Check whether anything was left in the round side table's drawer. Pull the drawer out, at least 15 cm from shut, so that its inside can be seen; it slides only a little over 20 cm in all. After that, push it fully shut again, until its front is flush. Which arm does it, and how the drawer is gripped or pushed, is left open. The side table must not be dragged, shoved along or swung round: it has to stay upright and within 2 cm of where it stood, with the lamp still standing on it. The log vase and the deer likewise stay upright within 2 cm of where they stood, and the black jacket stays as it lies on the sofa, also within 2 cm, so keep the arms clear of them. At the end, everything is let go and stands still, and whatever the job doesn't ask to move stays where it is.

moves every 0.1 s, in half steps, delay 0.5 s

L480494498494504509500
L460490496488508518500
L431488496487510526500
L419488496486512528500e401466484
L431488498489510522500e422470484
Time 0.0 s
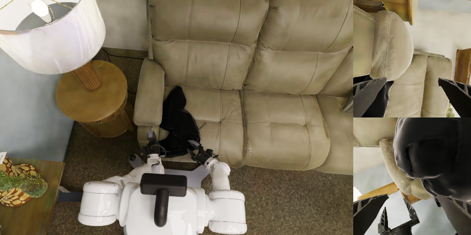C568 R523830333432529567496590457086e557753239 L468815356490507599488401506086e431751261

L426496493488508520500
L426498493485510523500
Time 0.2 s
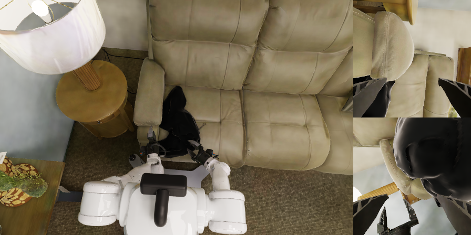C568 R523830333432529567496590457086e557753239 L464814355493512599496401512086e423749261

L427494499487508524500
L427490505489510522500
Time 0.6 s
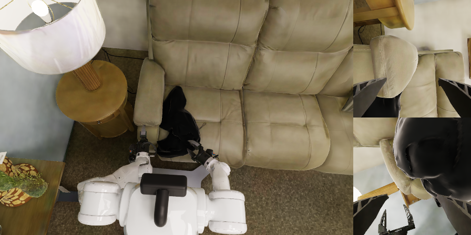C568 R523830333432529567496590457086e557753239 L453813354497520598510403520086e409743259

L427494507489508522500
L425496507487510524500
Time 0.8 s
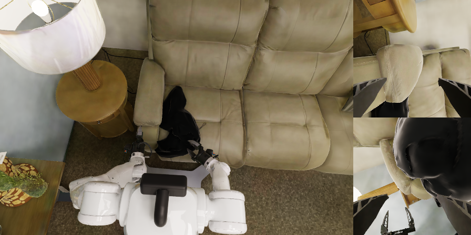C568 R523830333432529567496590457086e557753239 L446813354498525597519405525086e402739260

L429496508489510522500
L428496512489510522500
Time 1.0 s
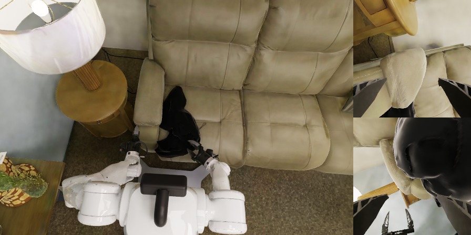C568 R523830333432529567496590457086e557753239 L440813353500530595527408529086e397735261

L426500511487510524500
L430496512489508522500e477466501
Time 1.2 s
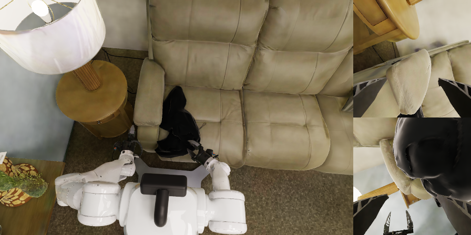C568 R523830333432529567496590457086e557753239 L434813353501534594535412532086e392730263

L430498512491508523500e482470500
L427508507487510524500
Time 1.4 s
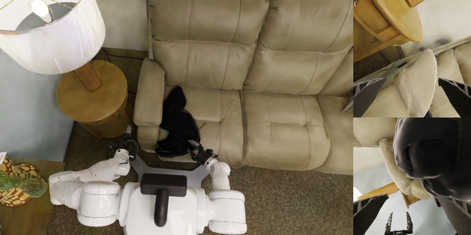C568 R523830333432529567496590457086e557753239 L425814354502540592545418535086e387724264

L431510508487508522500
L430504520491508523500
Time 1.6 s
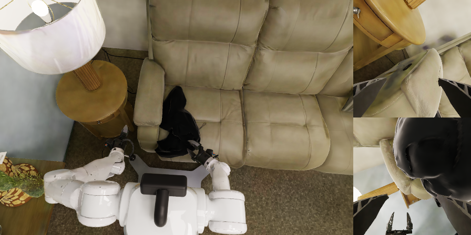C568 R523830333432529567496590457086e557753239 L420815354502544590551422537086e385721265

L429512518487510524500
L433510519489508522500
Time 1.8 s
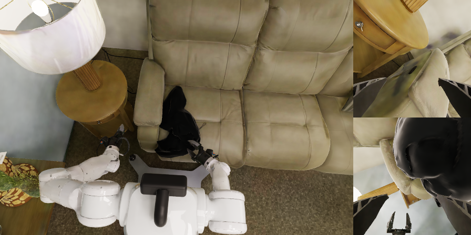C568 R523830333432529567496590457086e557753239 L412815355502549587559429538086e383717265

L438510522489508524500
L447516520487510524500
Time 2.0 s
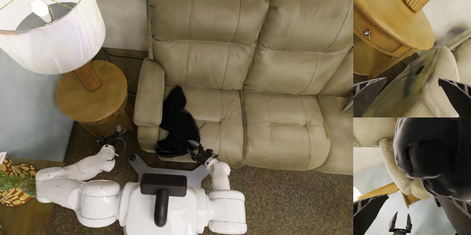C568 R523830333432529567496590457086e557753239 L406817356500553585566436539086e382715266

L456512524490508520500
L469512522490508518500
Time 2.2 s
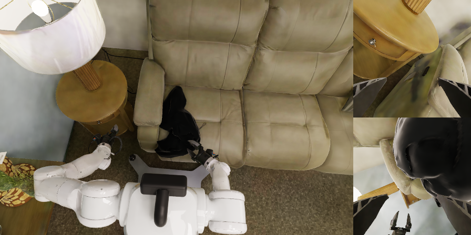C568 R523830333432529567496590457086e557753239 L401819356500557582571442540086e381714267

L479514520490508518500
L483510521490508516500
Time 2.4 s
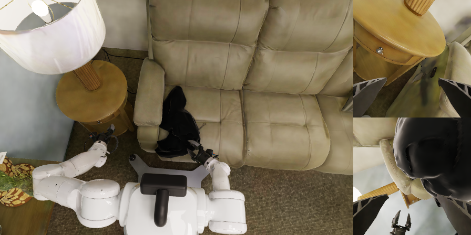C568 R523830333432529567496590457086e557753239 L393821358497561579578452540086e381713269

L492508517493506513500
L495506515493506513500
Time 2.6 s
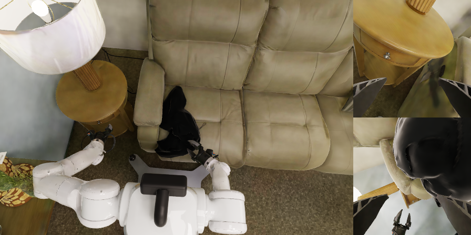C568 R523830333432529567496590457086e557753239 L389822359494564577583460539086e382713270

L498508512491506514500
L497506514493506515500
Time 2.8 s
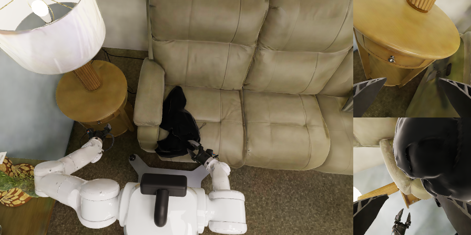C568 R523830333432529567496590457086e557753239 L387824361492567574586467538086e383713272

L499506514493508515500
L500504510494506509500
